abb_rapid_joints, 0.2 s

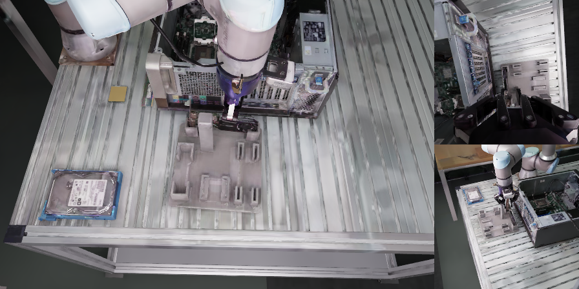R joints 35 -81 103 -106 -88 -225, 321 407 156, -11 -3 -99, 98 -16 -10, 33. Camera 682 388 700, -46 -1 -89, -3 100 0
MoveAbsJ [35.4,-80.7,103.2,-106.4,-87.7,-224.6], vmax, fine, tool0;
g_MoveTo 32.7;

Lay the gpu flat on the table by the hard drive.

MoveAbsJ [37.5,-80.7,109.0,-115.6,-87.0,-228.2], vmax, fine, tool0;
g_MoveTo 33.1;
